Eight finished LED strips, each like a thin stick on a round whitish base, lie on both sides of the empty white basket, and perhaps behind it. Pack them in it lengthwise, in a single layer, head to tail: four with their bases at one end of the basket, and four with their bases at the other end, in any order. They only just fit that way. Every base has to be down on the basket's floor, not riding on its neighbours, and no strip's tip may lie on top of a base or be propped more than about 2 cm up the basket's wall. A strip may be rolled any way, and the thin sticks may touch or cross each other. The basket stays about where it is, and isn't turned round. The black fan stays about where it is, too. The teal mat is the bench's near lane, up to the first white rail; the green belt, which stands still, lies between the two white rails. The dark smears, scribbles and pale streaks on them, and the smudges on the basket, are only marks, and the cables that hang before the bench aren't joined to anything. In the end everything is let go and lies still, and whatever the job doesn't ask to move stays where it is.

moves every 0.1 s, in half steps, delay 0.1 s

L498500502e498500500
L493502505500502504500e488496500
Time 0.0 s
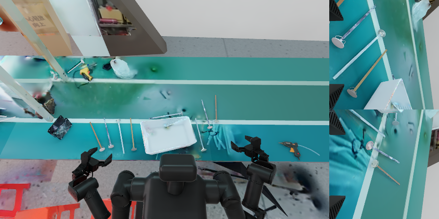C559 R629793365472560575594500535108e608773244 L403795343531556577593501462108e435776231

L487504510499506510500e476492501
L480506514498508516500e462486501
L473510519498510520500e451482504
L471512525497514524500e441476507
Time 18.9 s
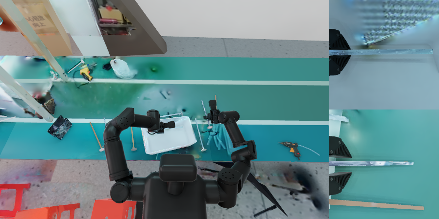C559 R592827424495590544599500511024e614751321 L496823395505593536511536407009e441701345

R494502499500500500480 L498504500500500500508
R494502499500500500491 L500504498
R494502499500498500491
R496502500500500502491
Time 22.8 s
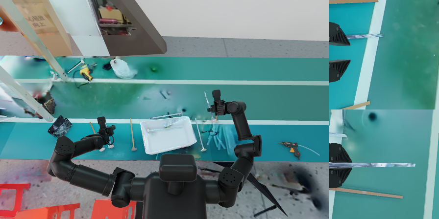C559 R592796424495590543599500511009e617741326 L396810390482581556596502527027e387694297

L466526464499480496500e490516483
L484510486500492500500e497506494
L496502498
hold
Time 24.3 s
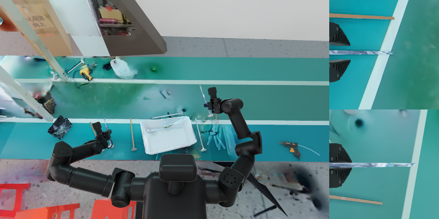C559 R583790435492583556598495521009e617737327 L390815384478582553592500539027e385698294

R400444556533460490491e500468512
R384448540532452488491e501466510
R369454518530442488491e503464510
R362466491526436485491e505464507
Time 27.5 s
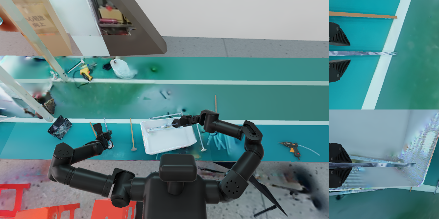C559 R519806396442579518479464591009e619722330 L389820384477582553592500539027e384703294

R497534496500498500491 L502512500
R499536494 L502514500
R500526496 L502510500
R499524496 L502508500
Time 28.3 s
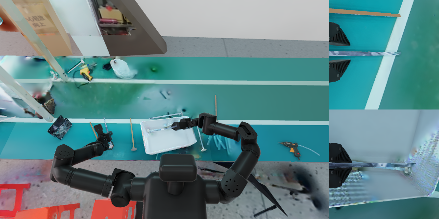C559 R518816396442579518478463591009e616727331 L389824384477582553592500539027e383708294

R499534496 L502512500
R499526496 L502510500
R499518496 L502510500
R498514498 L502510500
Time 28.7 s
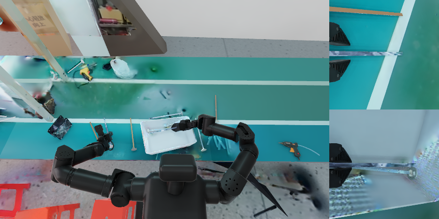C559 R519821396442579518478464591009e615729332 L389826384477582553592500539027e383710294

R498512498498498500514 L502508498498502498473
R499508496498498500509 L502502500500502498473
R500504498500498500507 L502500502500500500481
R499504496 L502498502500500500492
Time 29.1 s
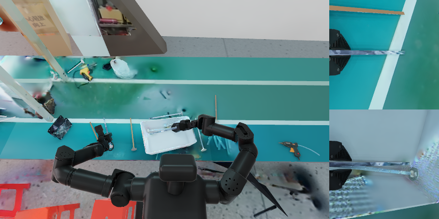C559 R518822396441579517478464591016e614730332 L389827384478582553592500538009e383711294

R500504496 L502500500500500500492
R500504496 L502500500500500498492
hold
R500462498 L502458500
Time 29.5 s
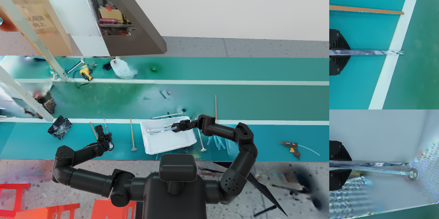C559 R518823396441579517477464590016e615729332 L389827384478582553592500538009e383709294

R500422498 L500416500
R497392508 L501390506
R497390508 L500390504
R499392506502500502511 L502394500
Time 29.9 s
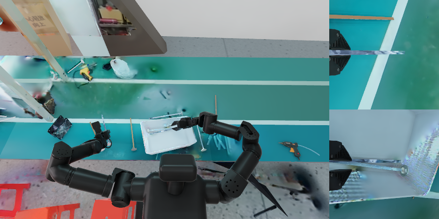C559 R518809394442580516477465591016e618723331 L389811384478582552592500539009e386695293

R499392508502500502511 L502394502
R499432508504502500508 L502436502
R499472506 L500476502
L503502494
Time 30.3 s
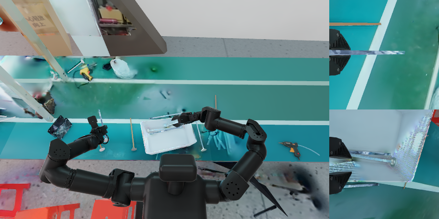C559 R518794395442579517477464591026e621716329 L389795385478582553592500539009e391681289

R502496502
R502496502
R502496502
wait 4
R500500504498502502500e498500502
R504500517498508504500e498502502
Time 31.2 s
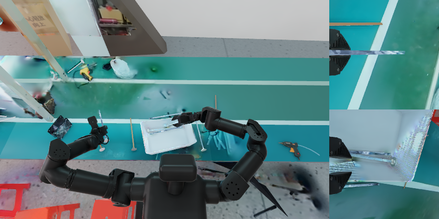C559 R518793395441579517478464591026e621716329 L389795384478582553592500538009e391681289

R511500538497518508500e498504502
R520502553492528513500e498504502
R532506568490538515500e498506502
R544510582490546515500e498508502
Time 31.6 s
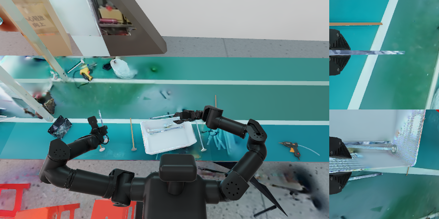C559 R521793404439575524496466594026e621717329 L389795384478582553592500538009e391681289

R559514590490552517500e498510502
R578516598490560517500e498508502
R600524601488564515500e498510502
R617528597486568514500e498510502
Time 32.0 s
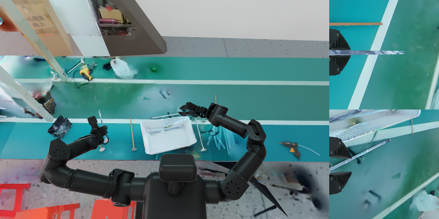C559 R535794423443570543537475589026e621718329 L389795384478582553592500538009e391681289

R632532589486570514500e498510502
R644538576487570510500e498510502
R654544560485572508500e498512502
R654546541485570508500e498512502
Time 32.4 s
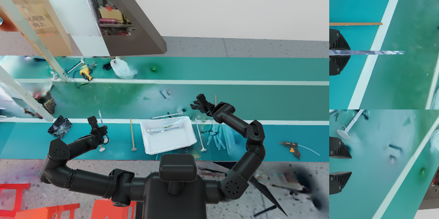C559 R563800441464570561579488560026e620720329 L389795384478582553592500538009e391681289

R650544525485566506500e498510502
R644544508483560504500e498510502
R628542496483554504500e496510501
R612536488485550504500e498508502
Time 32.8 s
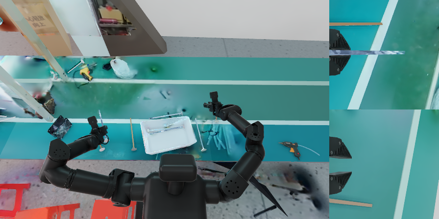C559 R593808446490576564598497518026e620721329 L389795384478582553592500538009e391681289

R593530483488542502500e498506502
R573526479490532501500e498506500
R551520482492522501500e498506500
R530514488494514501500e498504500
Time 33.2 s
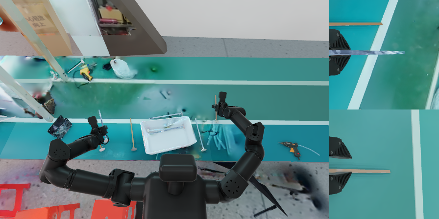C559 R612813442507581558599500489026e620722329 L389795384478582553592500538009e391681289

R515508496498506502500e498502500
R500504498
R498504500
R498502500
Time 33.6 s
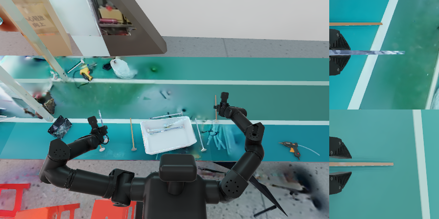C559 R614814441508582557599500486026e620723329 L389795384478582553592500538009e391681289

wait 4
L503496508502504502491e501498504
L514482530506514503491e508492515
L535466561511528505491e517484528
L558454586515542508491e527480544
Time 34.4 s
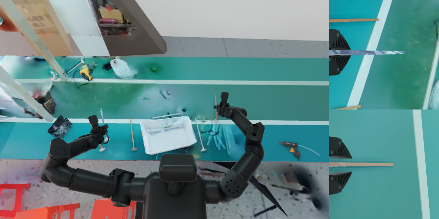C559 R614814442508582557599500486026e620723329 L392793388482580557595499531009e392680291

L595452596515556508491e535478559
L633456595513570508491e546480570
L673468582509580505491e552486581
L705488556504586502491e558496588
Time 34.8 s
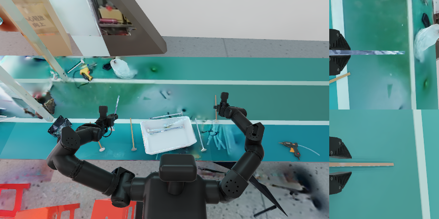C559 R614814441508582557599500486026e620723329 L415784406507574567599502487009e400676303

L727508520498590500491e563506591
L734524483492592497491e566516589
L724536449486590496491e566526585
L701542424484582496491e563534576
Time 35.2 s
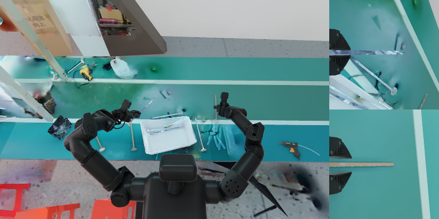C559 R614814441508582557599500486026e620723329 L466786405551576541565498424009e414677322

L672540413485572494491e558536566
L638532414485560494491e550536553
L597524432487544494491e538530537
L556514459492526497491e521520523
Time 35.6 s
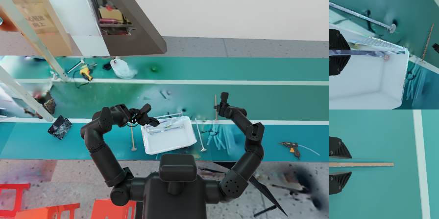C559 R614814441508582557599500486026e620723329 L493792390564576510529488405009e423682332

L522508485498510500491e509510509
L506502499
hold
hold
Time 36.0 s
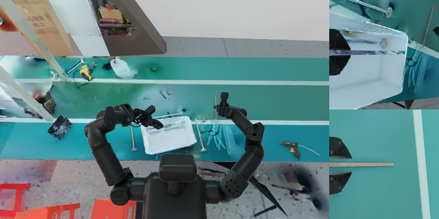C559 R614814441508582557599500486026e620723329 L498793386565576503522486403009e425685334

hold
R500504500 L500512500
R498510498 L500524500
R498512498 L500530498
R500514498 L500530498
R500512498 L502530500
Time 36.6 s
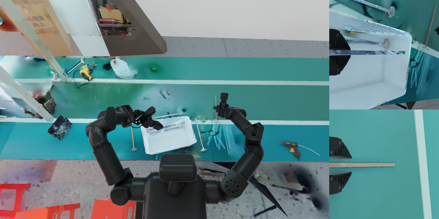C559 R613816441508582557599500486026e620724329 L498798386565576503522486403009e426688336

R502512498 L502530500500502498491
R500508498 L502520500
R500508498 L500522498
R500510498500498498500 L500524500
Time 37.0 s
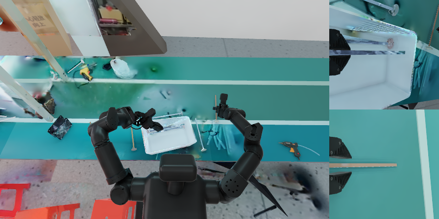C559 R613818441508582557599500486026e619725330 L498803386565576503521486403009e426692338

R500514498 L500530498
R498514498 L502530500
R500512498 L502530498
R500512498 L502530500
